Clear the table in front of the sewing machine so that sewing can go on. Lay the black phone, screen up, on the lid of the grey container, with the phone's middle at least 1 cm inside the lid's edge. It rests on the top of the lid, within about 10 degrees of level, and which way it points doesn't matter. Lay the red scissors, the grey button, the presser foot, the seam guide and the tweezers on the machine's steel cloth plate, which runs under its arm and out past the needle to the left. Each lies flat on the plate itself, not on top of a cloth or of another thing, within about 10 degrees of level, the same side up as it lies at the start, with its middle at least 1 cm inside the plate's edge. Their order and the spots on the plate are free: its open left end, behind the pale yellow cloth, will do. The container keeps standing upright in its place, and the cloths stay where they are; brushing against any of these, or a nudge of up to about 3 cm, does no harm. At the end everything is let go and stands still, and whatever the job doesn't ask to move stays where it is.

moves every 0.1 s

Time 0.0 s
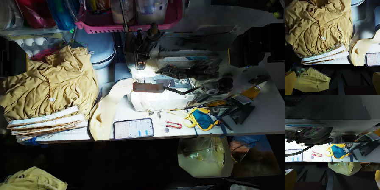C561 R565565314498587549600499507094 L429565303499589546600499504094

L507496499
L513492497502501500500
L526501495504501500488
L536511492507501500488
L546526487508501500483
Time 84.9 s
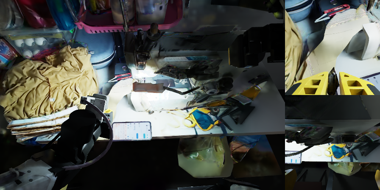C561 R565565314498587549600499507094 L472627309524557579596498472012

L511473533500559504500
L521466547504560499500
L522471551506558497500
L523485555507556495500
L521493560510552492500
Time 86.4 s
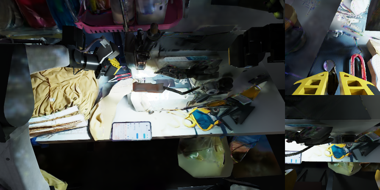C561 R565565314498587549600499507094 L481626355578555530534504406012

L512514493496505494500
L511514491496505494500
L511514491496505494500
L511513491496505494500
L511513491496505494500
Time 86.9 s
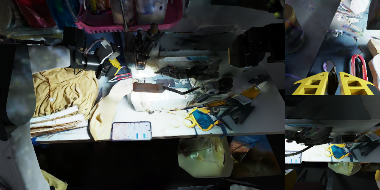C561 R565565314498587549600499507094 L482628355579554529533503406012

L510510492496504495500
L507505494498503496500
L503501496499502497500
L501501497
L500503498
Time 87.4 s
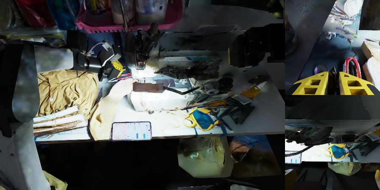C561 R565565314498587549600499507094 L484629353582551525530500405012

L499503499
L498503499
L499502499
hold
hold
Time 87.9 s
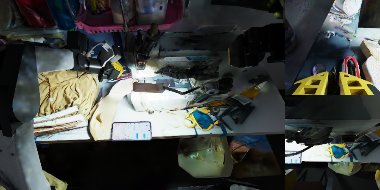C561 R565565314498587549600499507094 L484630353582551525530499404012

hold
hold
L499500500500499501514
L499500501500500501508
hold
L499499502
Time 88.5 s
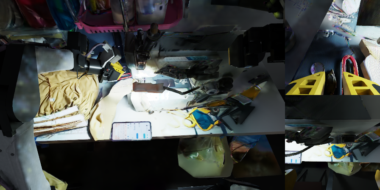C561 R565565314498587549600499507094 L484630352582552524530498405020

L499498503
L499498503
L499498503
L500481505506500500500
L500464507510499500500
L499458507511499500500
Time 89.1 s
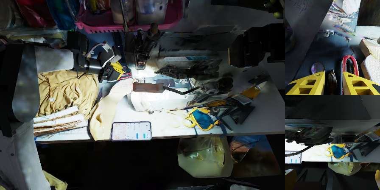C561 R565565314498587549600499507094 L484629353582552525530499405020

L498451507513500500500
L489456502510500499500
L481465496508500499500
L478473478504500499500
L479476461502501498500
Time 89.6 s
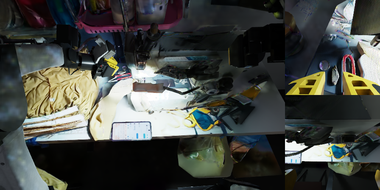C561 R565565314498587549600499507094 L480622352581552528531504405020

L492482439500502498500
L504486429500503498500
L510490424499504499514
L512492424500505500514
L514500425501507501522
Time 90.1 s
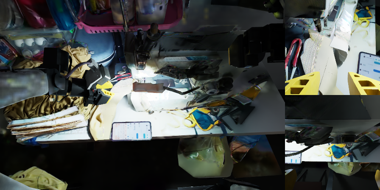C561 R565565314498587549600499507094 L479621320581555522529496404037

L515508425502508502516
L517523431503510504523
L518534437503512505516
L521548448501513507522
L522556455500513509516
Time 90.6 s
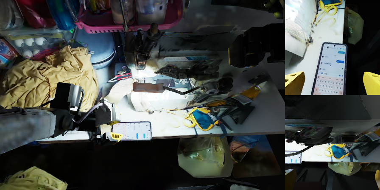C561 R565565314498587549600499507094 L486632295580558512515499401071

L520556473499510509523
L515555484496507508516
L509539499497503506507
L505526506497500503500
L504509512
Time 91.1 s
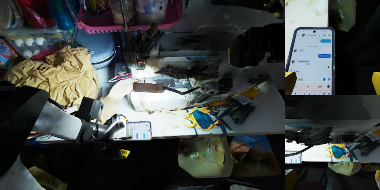C561 R565565314498587549600499507094 L492653290575566501504498400093

L504501510
L503497504
L502497503
L502497503
L502497503
L502497502
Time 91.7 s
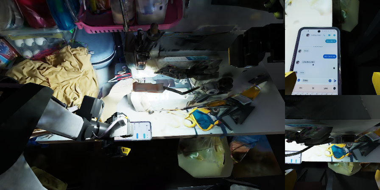C561 R565565314498587549600499507094 L492653291575566502504499400093

L502497501
L502498500
L502498500
L501498500
L501498499
L501498499
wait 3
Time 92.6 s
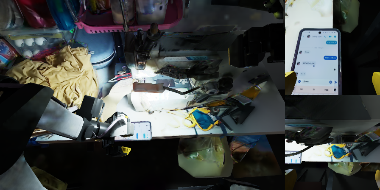C561 R565565314498587549600499507094 L493653292575566502505498400093

L498503508
L495508515
L494512519
L492517516
L493516509
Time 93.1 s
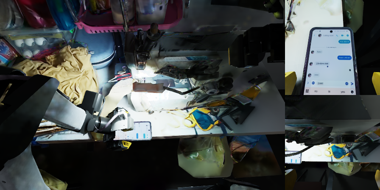C561 R565565314498587549600499507094 L493655297576565503504499400093

L495516503
L496513500
L496511500
L496507501
L496506501
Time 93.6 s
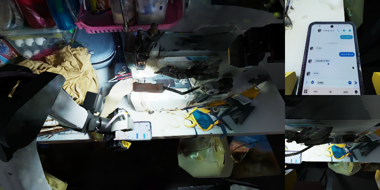C561 R565565314498587549600499507094 L493658298576565502504499400093

L496505501
L496505501
L496505501
L497504501
L498503501
hold
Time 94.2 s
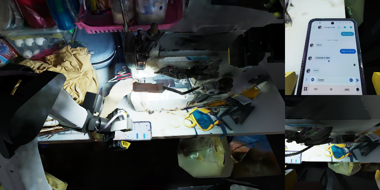C561 R565565314498587549600499507094 L492659298575566502504499400093

hold
hold
hold
L500500500500501500476
L500500500500501501476
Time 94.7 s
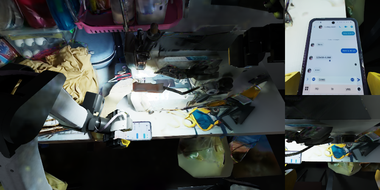C561 R565565314498587549600499507094 L492659298575566502503499400080

L500500499500501500489
L500500498500500500491
L499500498500500500491
L500500498500500500491
L505491500502499500490
L510483501503497499490
L521480502503494499490
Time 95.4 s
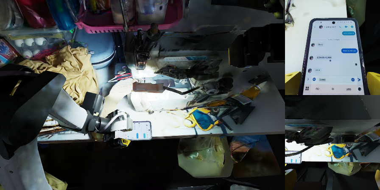C561 R565565314498587549600499507094 L493658299575566505505502400079

L533478504502492498490
L548481504499491497490
L556486503495489498490
L549500500492489499490
L539512501491489501490
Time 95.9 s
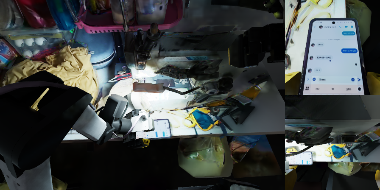C561 R565565314498587549600499507094 L512655298576564509509504400079

L521516504492491502490
L509513505495492501490
L506502507499495499490
L505501505500497500490
L504501504500498501516
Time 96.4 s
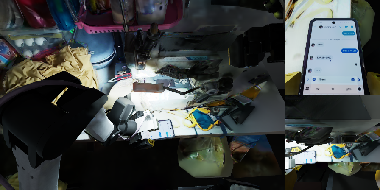C561 R565565314498587549600499507094 L514659299575566510514499401081

L504501504500498501516
L504501503500498501511
L503502501
L502502501
L501501502
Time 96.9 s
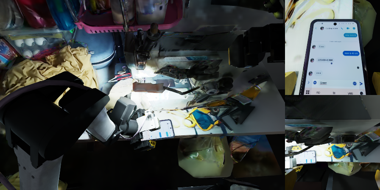C561 R565565314498587549600499507094 L515659299574566511516499401093

L496498500500499497500
L490496497501499495500
L479498492500500491500
L467502488498501488500
L466504488498502488500
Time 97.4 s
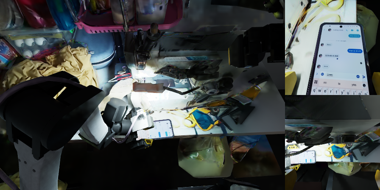C561 R565565314498587549600499507094 L510658301581556516518502402093

L470505487498503489500
L478505488499504491500
L483504490499504492500
L490501490500504495500
L494499490500504497500
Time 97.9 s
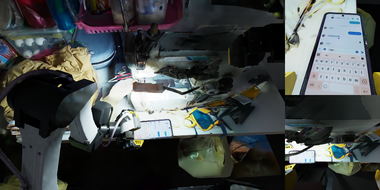C561 R565565314498587549600499507094 L503660301586549516518499402093

L497498491500503498500
L497499492500503498500
L496499493
L496499493
L497499494
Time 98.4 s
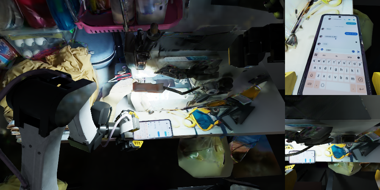C561 R565565314498587549600499507094 L503659299587547514516500401093

L498499496
hold
hold
hold
hold
L499500502500503500500
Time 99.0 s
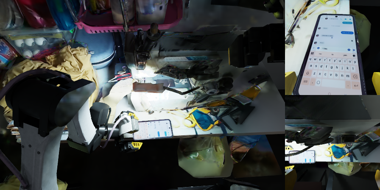C561 R565565314498587549600499507094 L502660298587547513515499401093

L498500503500507500500
L499498506502507500500
L501498506503504501500
L501499506503501501472
L501498506502499501472
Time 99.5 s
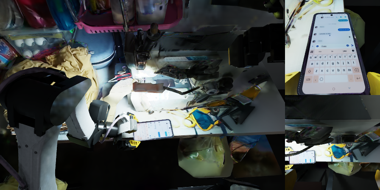C561 R565565314498587549600499507094 L501660298588546506508498400080

L501498505501499501486
L501498505501499501487
L501498505501499501487
L501498505501499501487
L502493508503499500490
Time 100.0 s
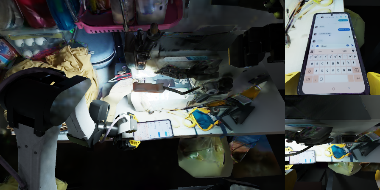C561 R565565314498587549600499507094 L501660298588547506508498400079

L503488511505499500490
L503482514507499499490
L504476515508500498490
L502473507505501497490
L500471500502503496490
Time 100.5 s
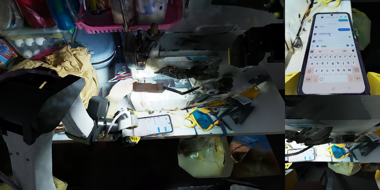C561 R565565314498587549600499507094 L501656301586550511511501401079

L500477498502503496490
L501483497503503495490
L502489496502503495490
L502490495502504495490
L502490496502504495490
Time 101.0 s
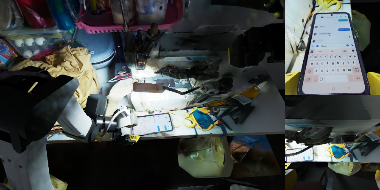C561 R565565314498587549600499507094 L500653302586550511512502401079

L502490496502503495490
L502490496502503496490
L503492497501503497490
L502495499501502498490
L501498499
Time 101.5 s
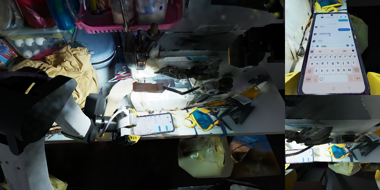C561 R565565314498587549600499507094 L501651301588546509509504400079

hold
hold
hold
L497494498497499500490
L495487495495499500490
L492476491497498499490
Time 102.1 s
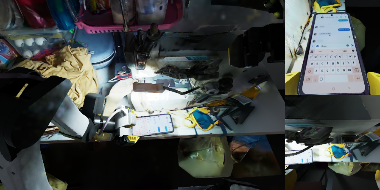C561 R565565314498587549600499507094 L500648299588547508510499400079

L490470488
L485467481500496498490
L482466478501493497490
L479468475500490497490
L476471474498487497490
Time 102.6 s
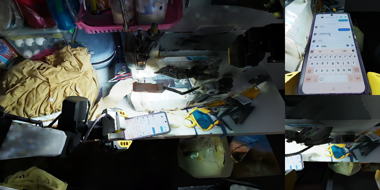C561 R565565314498587549600499507094 L493633291588544518518503402079

L473474479497484496490
L470476484497481496490
L469480493497480496490
L469483499497479496490
L470486507497479497490
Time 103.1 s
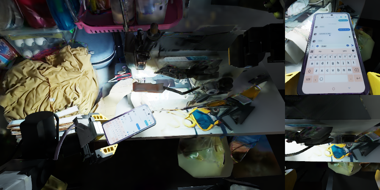C561 R565565314498587549600499507094 L481623286584539539541504409079

L470488509497479497490
L471490514496479497490
L471492516496479498490
L472494519495478498490
L471493522495476499490
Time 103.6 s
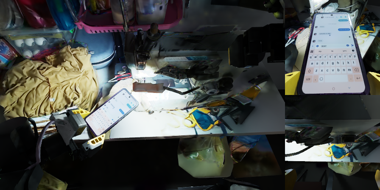C561 R565565314498587549600499507094 L469616291571535561564503424079

L472492525494475499490
L471490529495474499490
L471487534496473500490
L471483537497472500490
L474480541496472501490
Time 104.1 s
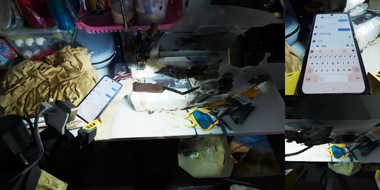C561 R565565314498587549600499507094 L462613299553538576582500443079

L476478543496471501490
L477478546497470501490
L477478548498469501490
L480483551497468501490
L483486552497468501490
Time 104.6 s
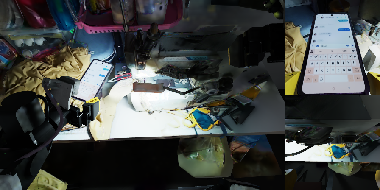C561 R565565314498587549600499507094 L459609314531545583594498466079

L486493554497468502490
L488499555498467502490
L491508553499469501490
L493513550500470501490
L494518548500472501490
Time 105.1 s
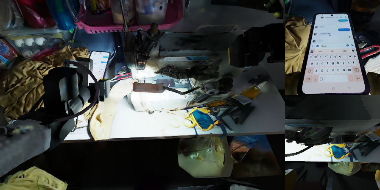C561 R565565314498587549600499507094 L462615332509553585600498491079

L496519547501474501490
L495519547503476501490
L495518547503478501490
L493514543503482502490
L493510539504485502490
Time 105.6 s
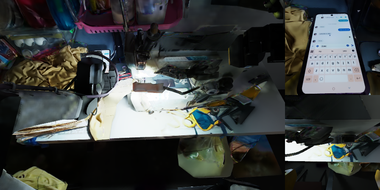C561 R565565314498587549600499507094 L463626347495556583600498507079

L492503532505488502490
L490500527505489502490
L490497519504490502490
L491496514504491503490
L490496511504491503490
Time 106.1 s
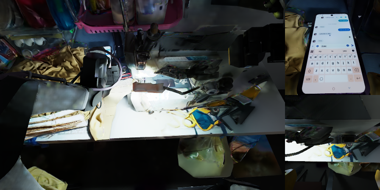C561 R565565314498587549600499507094 L465628353493555583600497510079

L489498509504491503490
L490498509503491503490
L490498509503491503490
L491498507503492503490
L492498504502494502490
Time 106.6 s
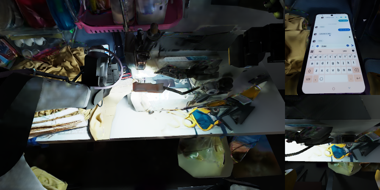C561 R565565314498587549600499507094 L463628355489554584599499514079

L494498502502496502490
L497498501
hold
hold
hold
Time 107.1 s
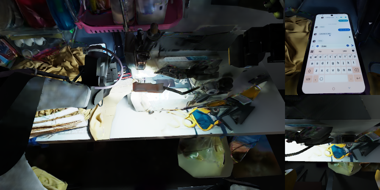C561 R565565314498587549600499507094 L461627356485552584598500518079

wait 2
L500501507
L499503514
L497508528
L492512538
L491512535
